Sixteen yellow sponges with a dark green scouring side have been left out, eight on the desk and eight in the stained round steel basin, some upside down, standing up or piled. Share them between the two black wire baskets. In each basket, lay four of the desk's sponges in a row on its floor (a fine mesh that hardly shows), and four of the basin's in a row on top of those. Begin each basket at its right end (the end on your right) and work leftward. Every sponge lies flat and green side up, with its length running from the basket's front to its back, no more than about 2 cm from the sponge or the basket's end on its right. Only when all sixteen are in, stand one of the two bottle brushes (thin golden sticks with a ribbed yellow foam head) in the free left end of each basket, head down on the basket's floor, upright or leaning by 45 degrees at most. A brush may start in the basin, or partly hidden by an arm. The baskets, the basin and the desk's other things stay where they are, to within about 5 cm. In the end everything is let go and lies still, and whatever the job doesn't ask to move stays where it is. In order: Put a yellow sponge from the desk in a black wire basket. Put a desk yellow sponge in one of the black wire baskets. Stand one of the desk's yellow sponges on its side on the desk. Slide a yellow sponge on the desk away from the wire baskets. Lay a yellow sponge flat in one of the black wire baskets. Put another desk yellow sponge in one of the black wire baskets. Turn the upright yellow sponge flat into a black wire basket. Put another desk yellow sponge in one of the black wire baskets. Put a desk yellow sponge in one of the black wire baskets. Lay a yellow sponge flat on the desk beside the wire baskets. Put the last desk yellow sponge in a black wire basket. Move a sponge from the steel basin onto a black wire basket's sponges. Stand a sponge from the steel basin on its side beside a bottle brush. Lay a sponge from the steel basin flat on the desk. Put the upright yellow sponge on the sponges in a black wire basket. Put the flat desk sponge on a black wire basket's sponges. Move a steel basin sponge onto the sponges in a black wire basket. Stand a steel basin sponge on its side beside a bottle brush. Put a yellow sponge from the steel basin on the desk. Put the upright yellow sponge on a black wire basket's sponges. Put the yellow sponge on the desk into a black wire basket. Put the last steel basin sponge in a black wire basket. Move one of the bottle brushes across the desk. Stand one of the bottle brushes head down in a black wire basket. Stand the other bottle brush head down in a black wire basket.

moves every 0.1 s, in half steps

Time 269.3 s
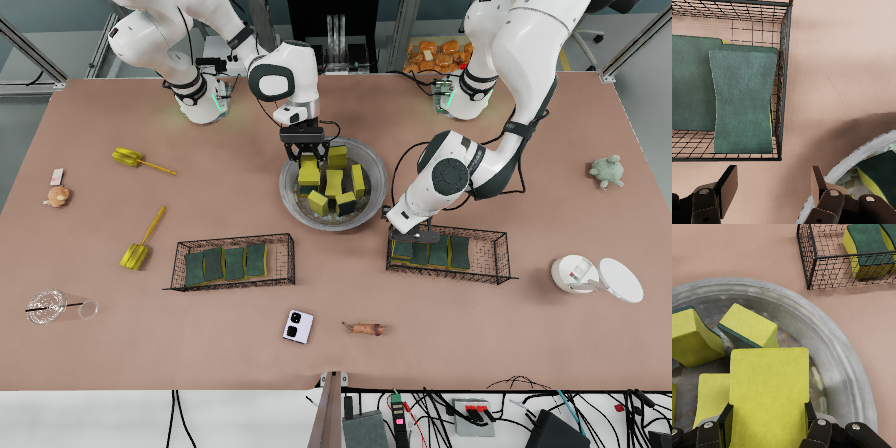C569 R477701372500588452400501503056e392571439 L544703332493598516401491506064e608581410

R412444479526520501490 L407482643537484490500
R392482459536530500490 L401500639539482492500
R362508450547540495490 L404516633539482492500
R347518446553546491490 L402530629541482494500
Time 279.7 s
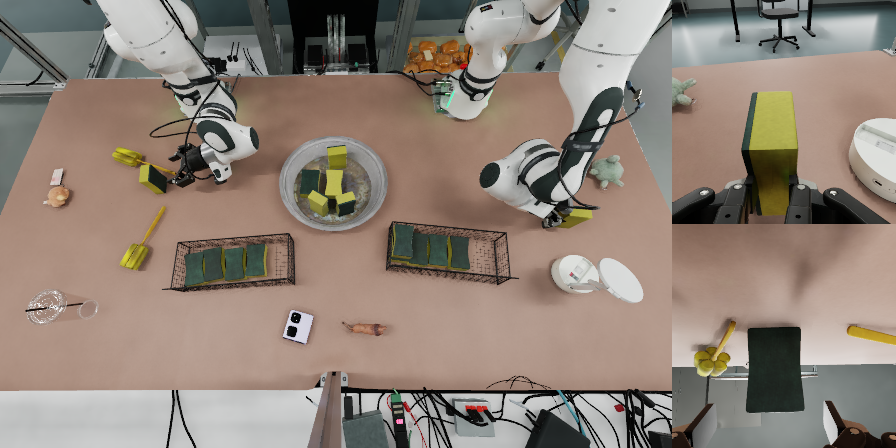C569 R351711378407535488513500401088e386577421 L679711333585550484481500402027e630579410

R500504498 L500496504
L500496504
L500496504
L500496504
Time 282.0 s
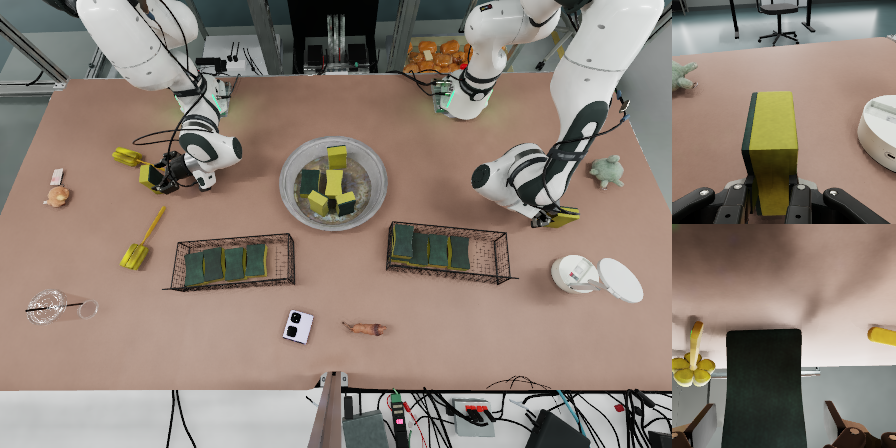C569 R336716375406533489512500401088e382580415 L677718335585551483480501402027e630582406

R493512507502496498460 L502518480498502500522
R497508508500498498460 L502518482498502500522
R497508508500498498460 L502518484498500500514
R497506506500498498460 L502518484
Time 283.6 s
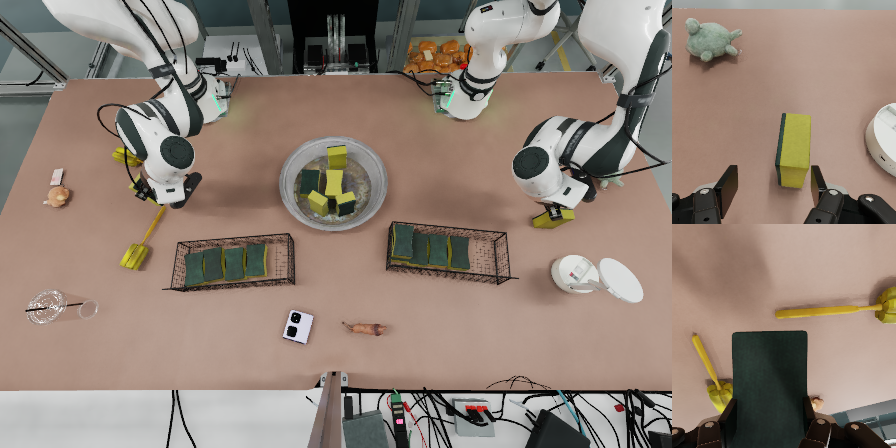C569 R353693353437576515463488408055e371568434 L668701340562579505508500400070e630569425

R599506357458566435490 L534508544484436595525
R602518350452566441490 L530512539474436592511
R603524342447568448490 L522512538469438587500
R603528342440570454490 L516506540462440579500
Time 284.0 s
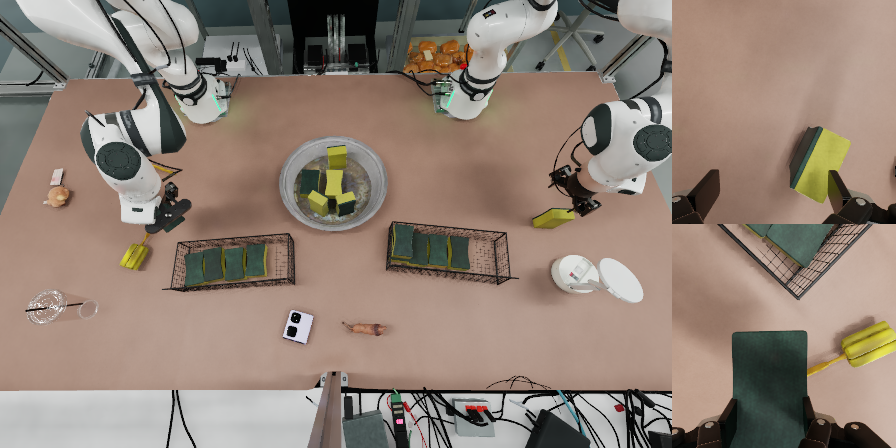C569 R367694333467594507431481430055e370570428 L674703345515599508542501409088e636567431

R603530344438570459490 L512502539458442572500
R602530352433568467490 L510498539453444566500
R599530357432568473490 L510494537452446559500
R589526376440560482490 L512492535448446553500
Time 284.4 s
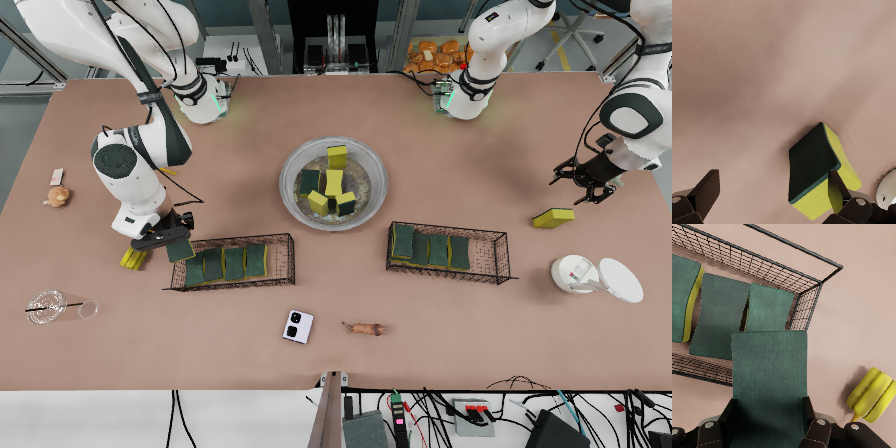C569 R381699312481597482409476467055e371573422 L678705349481597484567501426088e640566435

R578524391447550490490 L513492533445448549500
R557516415460536496490 L515490532439448544500
R541508432472526497490 L515488532437446542500
R523498452484514498490 L515484530432446539500
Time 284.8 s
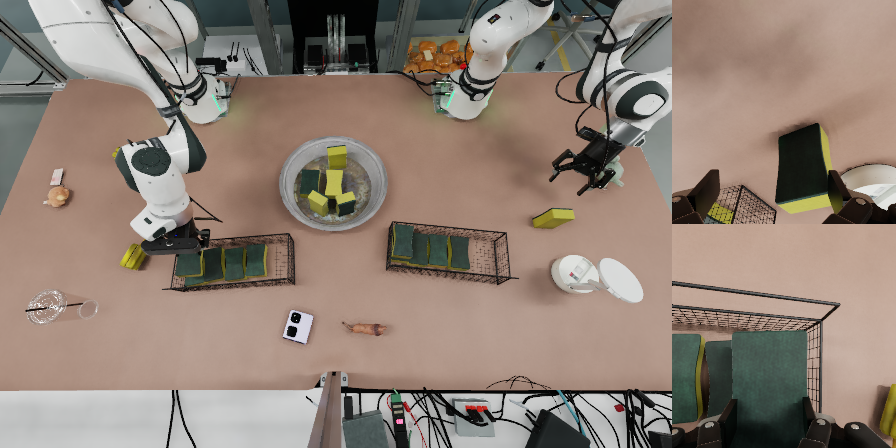C569 R389703302479592468404475490055e376577417 L681707354469581450585501448088e642566438

R510492465490506501490 L517480526426444537500
R503488474494502501490 L522480520427448529500
R502488480 L524484519431452521500
R504490482 L523488510448462513500
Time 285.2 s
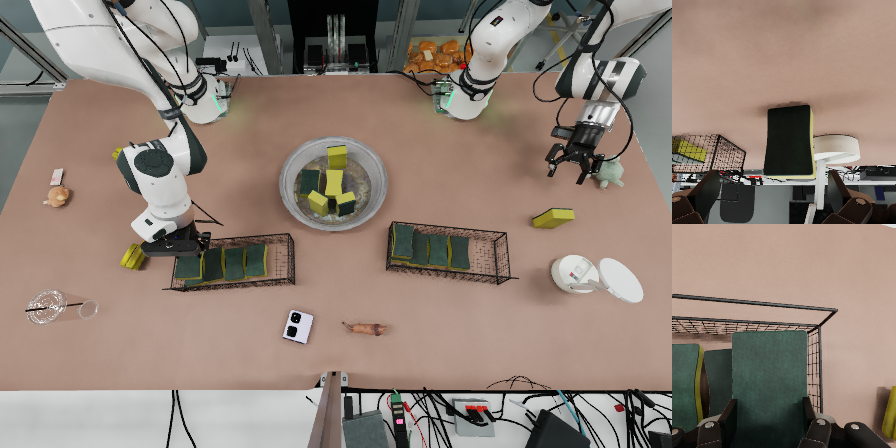C569 R389703301478592466404475492055e377577416 L683705359475554420596501471088e647566440

R506490483 L522492502461472508500
R508490483 L519492494476482504500
R508490485 L517492490484488500500
R506492484 L515490488488492497500
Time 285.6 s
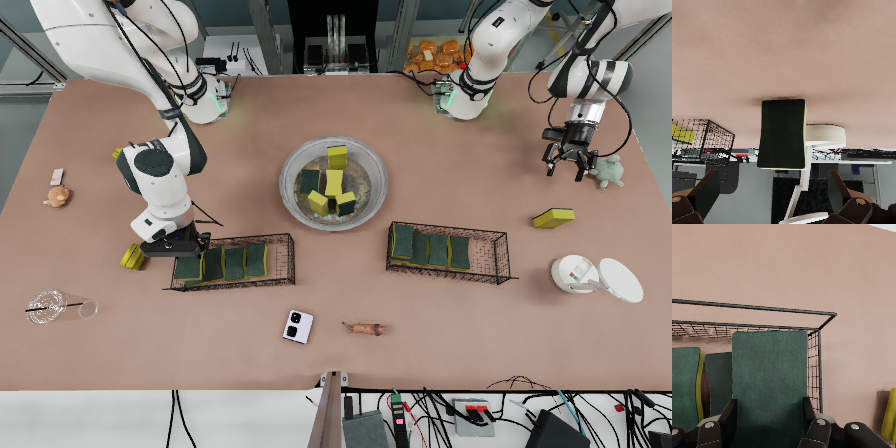C569 R389702300478591465404474493055e377577416 L684706361479546414598503478088e650567439

R505496490 L515490489488492497500
R501500494 L513490489490494497500
R500504496 L513490489490494497500
R498504498 L511494493492494497500
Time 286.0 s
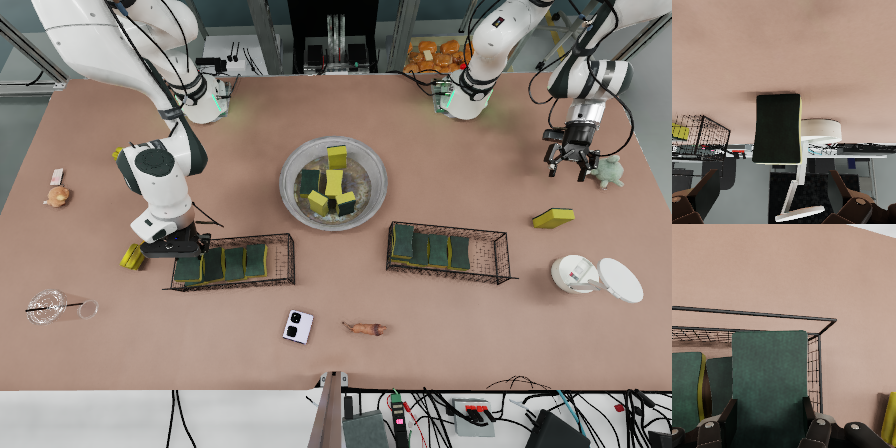C569 R390701299478591465404474493055e377578416 L685704359481544412598501480088e650568439

L506498497494496497500
hold
hold
L496502500
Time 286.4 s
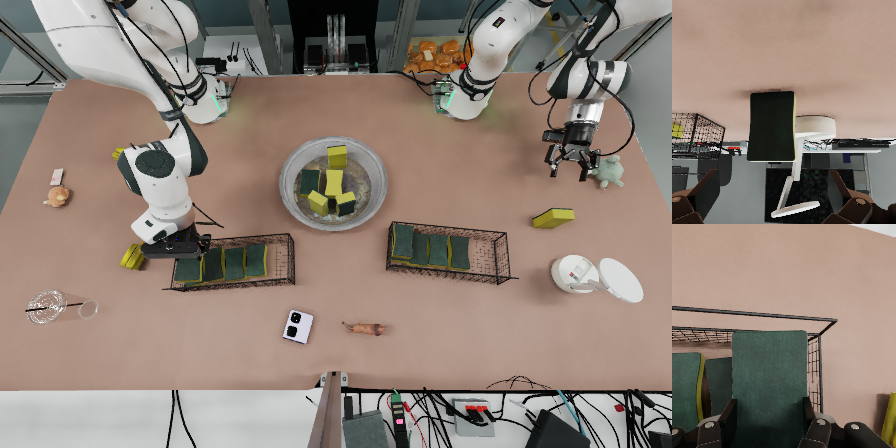C569 R390701299478591465404474493055e377578416 L686704359483542411598500481088e651568438

L496500498
L496498498
hold
hold
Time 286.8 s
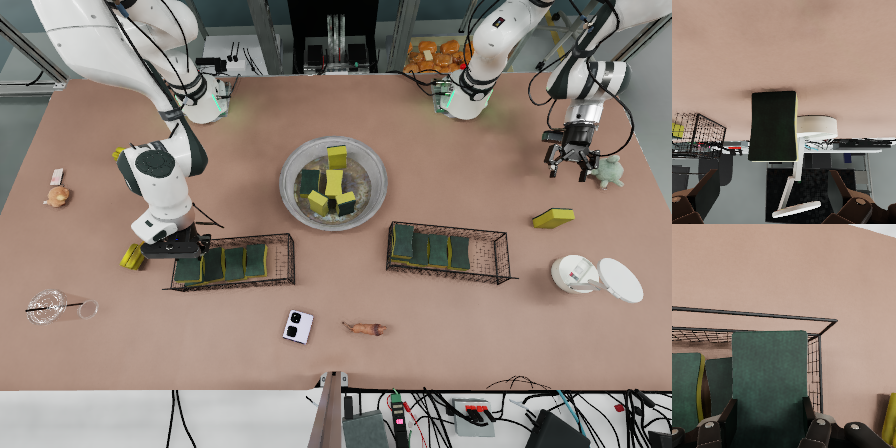C569 R390701299478591465404474493055e377578416 L685704359483542411598500481088e651568438

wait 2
R496512500500500496490 L500504502
R492526497501500494490 L498508502
R482548500501502490490 L491522493
R473568507501502486490 L486534482
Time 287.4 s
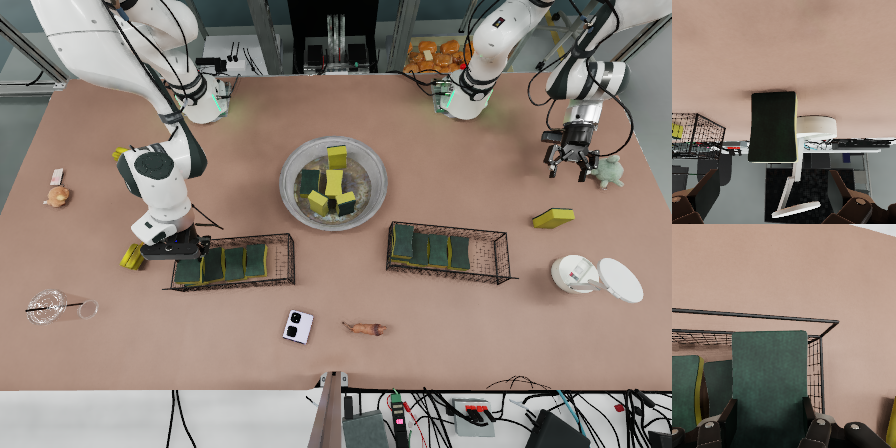C569 R389704298480591464403476493055e377579414 L685705359484542411598499482088e651568437

R469572509501502486490 L480546456502500500500
R471568511503502488490 L479554431
R481550512503502492490 L479558409
R491534511503500494490 L483560396
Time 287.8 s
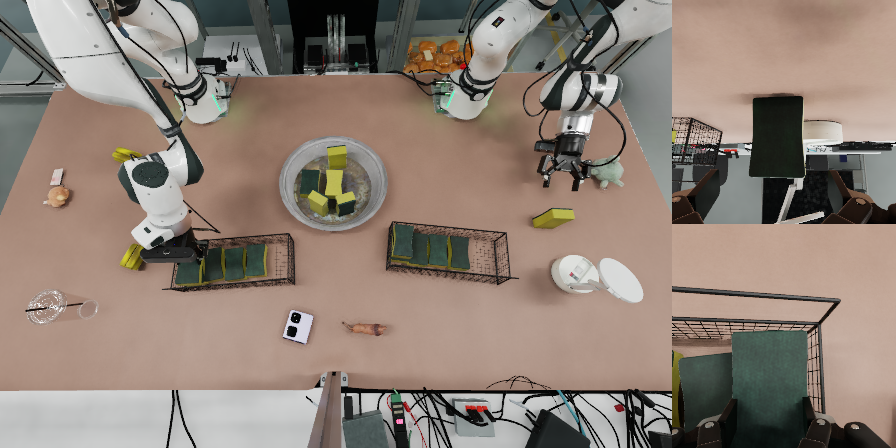C569 R384713298483592464402479494055e376582410 L681710351485541410599500483088e654571431

R499516512 L488562398
R499506512 L492562407
R499502512502500496520 L496556423
R499500514502500496520 L497548435
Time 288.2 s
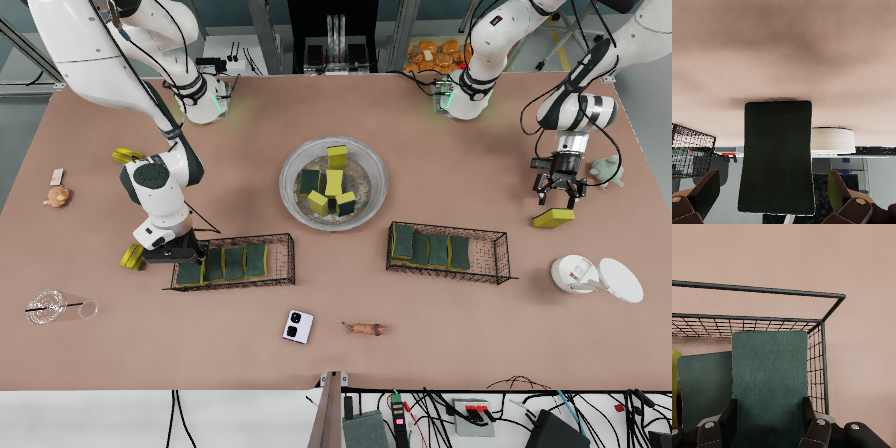C569 R384715298483592464402480494058e376583409 L679716339484540410598500483088e656577422

R497500514502500498520 L499536452
R496500516502500498514 L499528466
R498490520 L502520478504502498460
R500478524 L501514486504502498460
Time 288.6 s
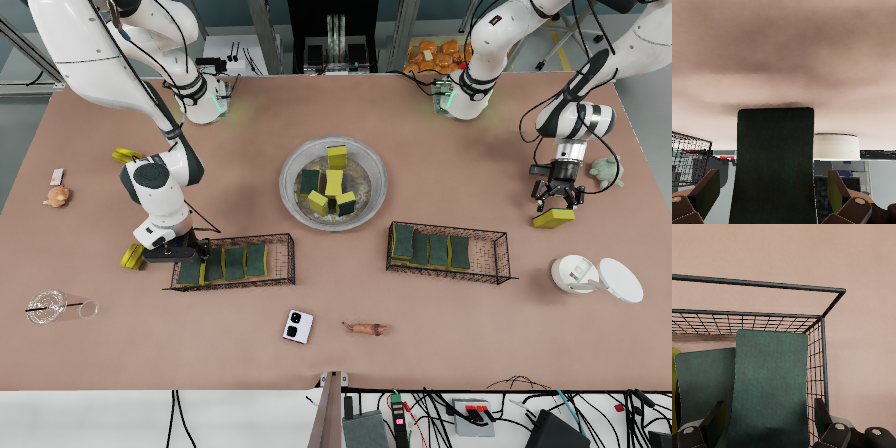C569 R384715299483592464402480494075e376582410 L678719335484541410598501482079e657579418

R518454536504500496500 L503512490504502498460
R537434552506502497500 L501510492504502498460
R574432582513502495500 L501510492504502498460
R606438607517504496500 L501510494504502498460
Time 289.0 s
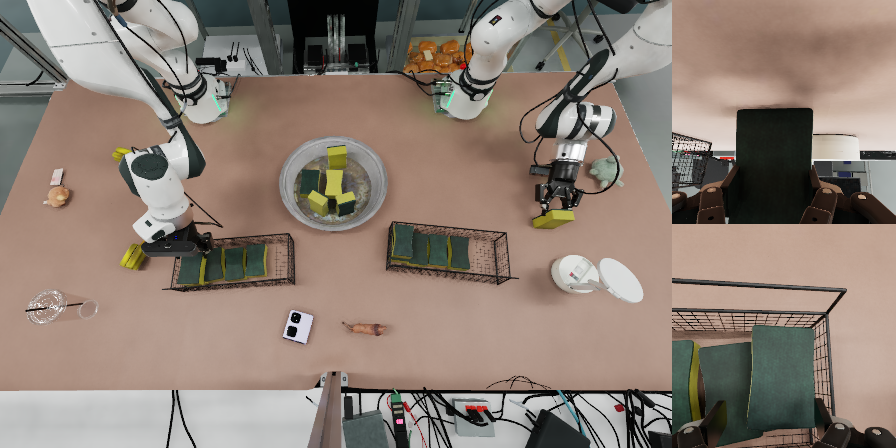C569 R390709303485593466402482495075e376579414 L678719335484541410598500482057e657579418

R631452630519504494510 L498498500504502498460
R642464641521506492510 L496488504
R644476643521508492510 L482454502508512499490
R640482641521510492500 L468422501512522497490
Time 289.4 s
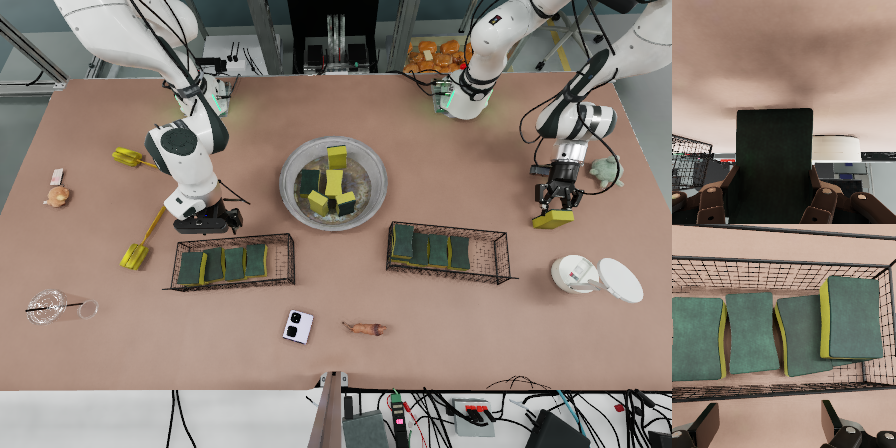C569 R412705321489596475401487495085e379573424 L678718334482543411598500480057e656578419

R639488637519510494500 L438398496523546494490
R637492635519510494500 L415380489529564491490
R641500631519510494500 L397388485534580481490
R644506627519510492500 L387406482537588476490
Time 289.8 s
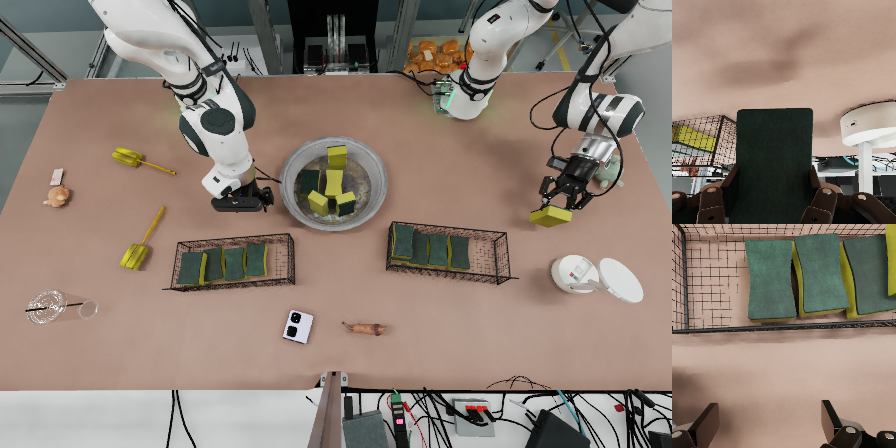C569 R435705340493598483400492498085e383572428 L665705332457555429586501448057e647571427

R644512625519510492500 L381430482536592467490
R644518623519510494500 L383448482534592463490
R642526621519510494500 L385460480528594459490
R645534617521508494500 L389466481525594456490
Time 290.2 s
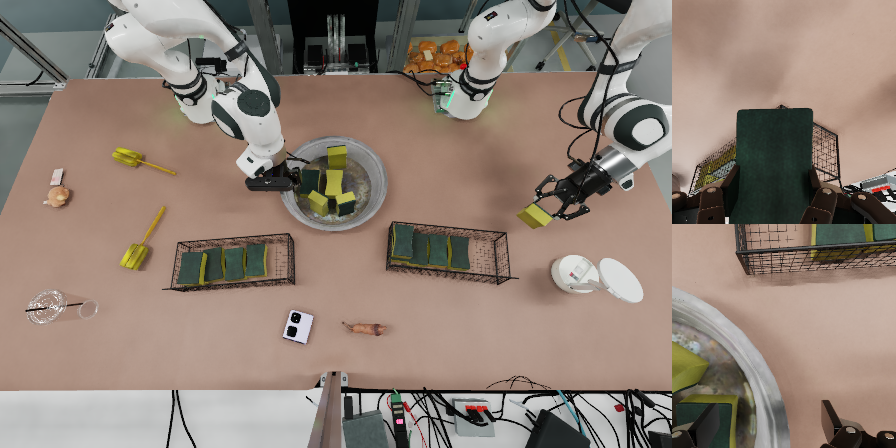C569 R456707359497600491400497501085e388573430 L646697329442574465550499414057e640569429

R630534602519508494500 L389468481519596454490
R616534586517508496500 L393472481517596453490
R586526561514506497500 L396480477511596451490
R562518545510506499500 L400490474505594450490
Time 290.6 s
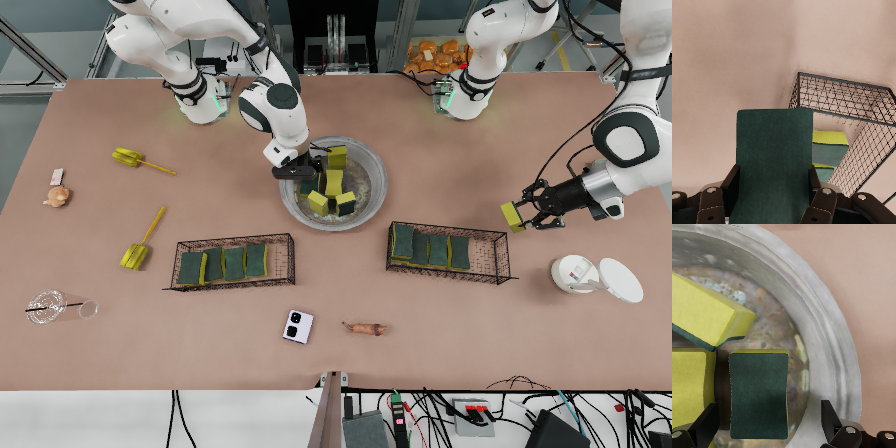C569 R471712372500600497400500502085e393575429 L627692326453588497501497400057e634569426

R538508526508504501500 L403500468499594450490
R520502516506504501500 L405508466495594451490
R513498511506504501500 L406514460489596453490
R509496511506504503500 L406518454483596454490
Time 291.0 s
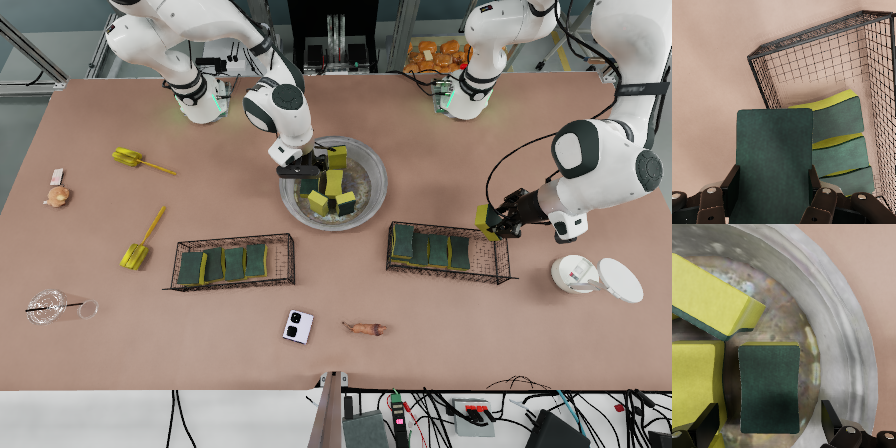C569 R474713373501600498400501503085e395576428 L608692322477597510453498412057e628571422

R509496511506502503500 L407522450474598457490
R509496511 L407524448468598461490
R509496511 L405526450463600466490
R509496511 L404526452459600470490
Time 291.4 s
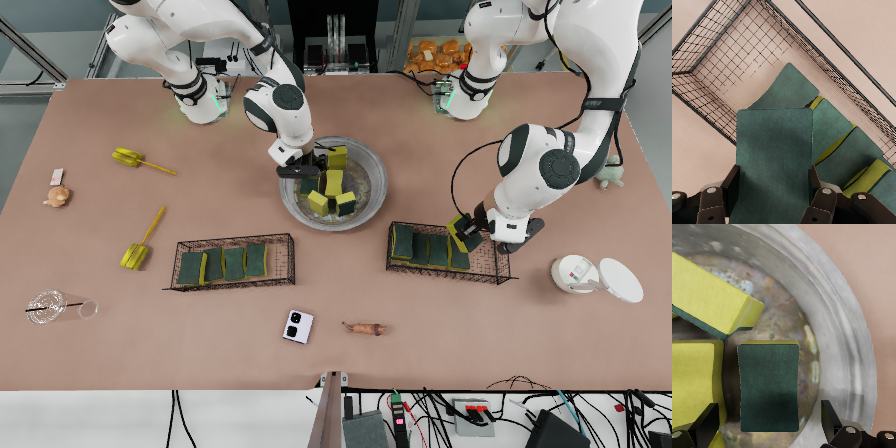C569 R474713374500600499400500504085e395576428 L590696316497600499416497446057e621573418

R509498509 L404528456456598475490
R508500505 L407532464456596479490
R504502502 L420530476459584486490
L433526483465574490490
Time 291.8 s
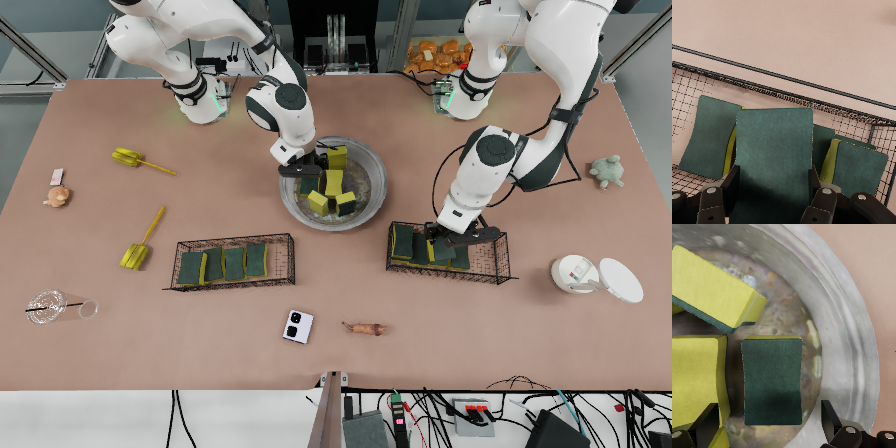C569 R475712375500600501400500504085e395577428 L574700310499597477400497491057e617575416

L459516490475556493490
L477510494481540494490
L492502495486524495490
L502500496492514495490
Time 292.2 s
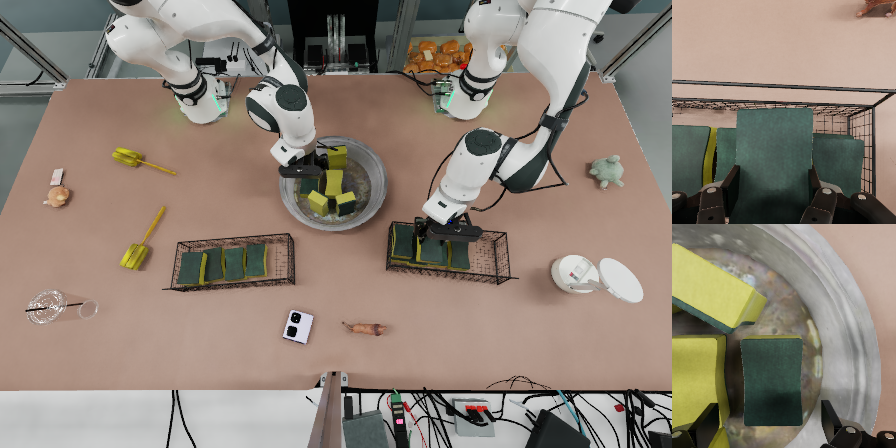C569 R475713375500600501400499504085e395577428 L568702310495595470400498510057e616576415

L506498497494508495490
L508498497496506496490
L508498497496506496490
L510498499496504496490
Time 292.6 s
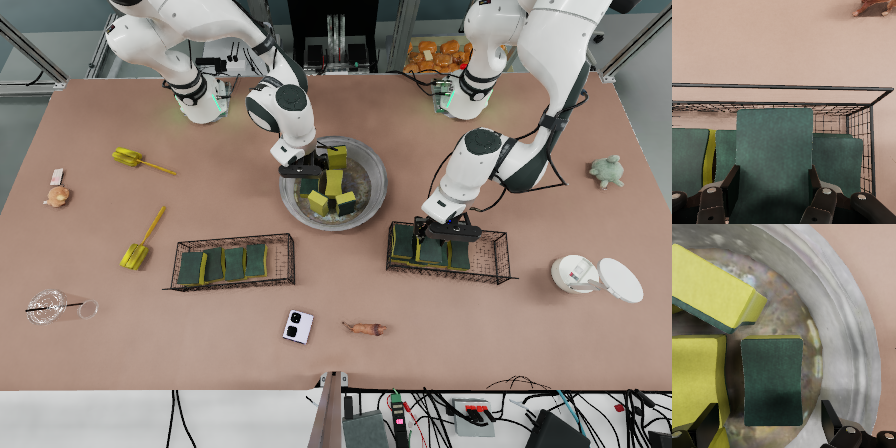C569 R475713375500600501400499504085e395577428 L568702309495595469401498512057e616576415

L510498499496504496490
L508500499
L508500499
L506498501
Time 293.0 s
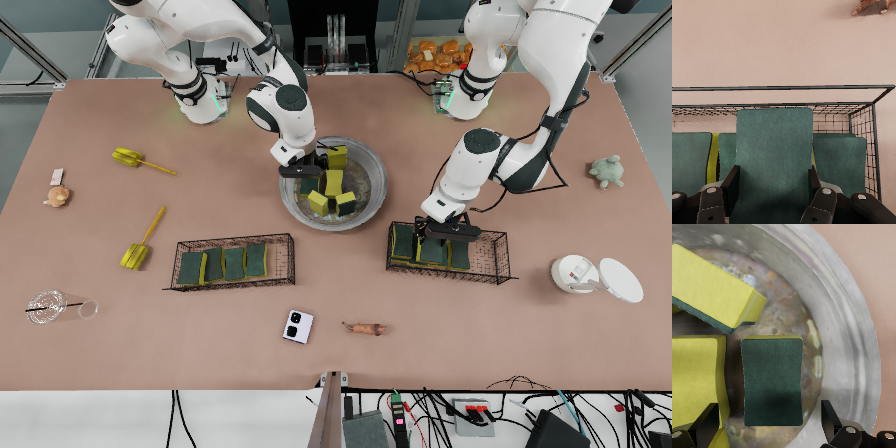C569 R475713375500600501400499504085e395577428 L569702309496595468401500514057e616576415

L504498500
hold
hold
hold
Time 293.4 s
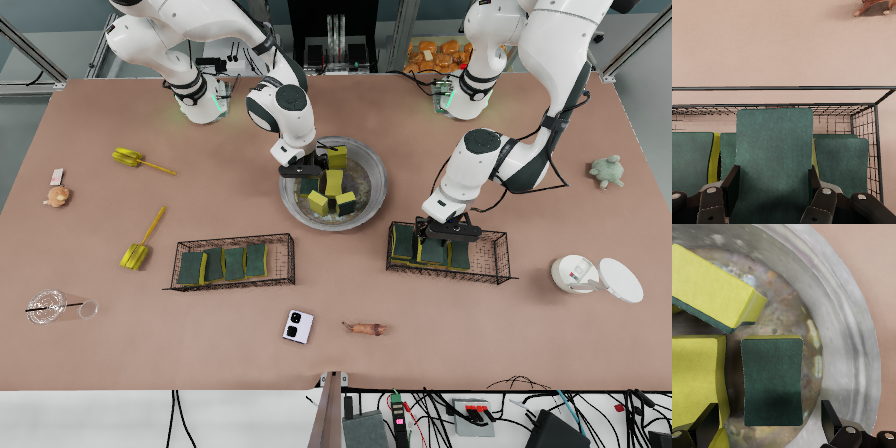C569 R475713375500600501400499504085e395577428 L569702309496595468401500513056e617576415

hold
hold
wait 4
R502514496 L500512502496500502490
R509528491 L500526500492500501490
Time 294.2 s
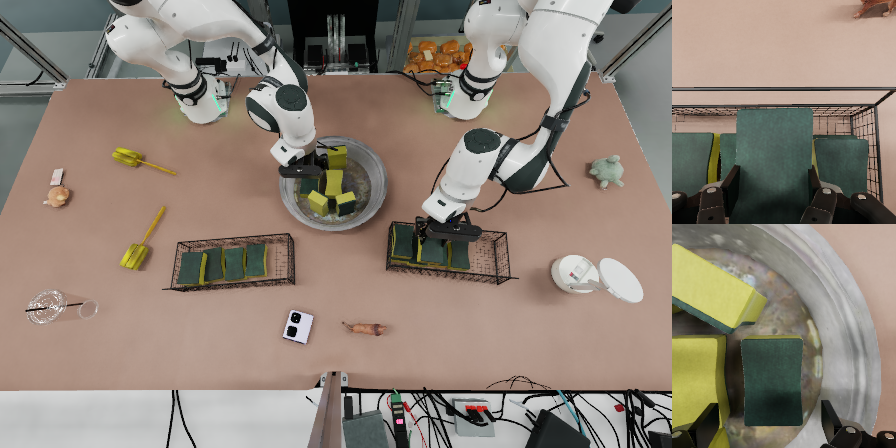C569 R475713375500600501400499504085e395577427 L569702309496594467401500513056e616576415

R509552489 L501552508488500503490
R511576487 L499572514484500502490
R511584487 L488580515488500503490
R509584487 L481580510494500503490
